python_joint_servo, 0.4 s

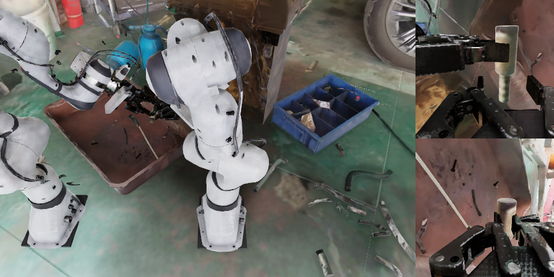R joints -22 -19 40 -161 88 117 -51, 327 -31 187, 0 83 -56, 0 56 83, 18. L joints -94 -16 63 -151 -66 154 27, 371 -21 183, 1 -71 -70, 0 70 -71, 60. Camera -535 -265 991, 68 1 -74, 1 -100 0
right.servo_j([-0.386, -0.338, 0.693, -2.805, 1.538, 2.039, -0.887])
right.gripper.move(0.018)
left.servo_j([-1.644, -0.286, 1.093, -2.638, -1.160, 2.684, 0.469])
left.gripper.move(0.060)

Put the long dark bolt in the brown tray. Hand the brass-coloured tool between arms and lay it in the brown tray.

right.gripper.move(0.000)
left.servo_j([-1.674, -0.271, 1.132, -2.629, -1.201, 2.665, 0.512])
left.gripper.move(0.007)
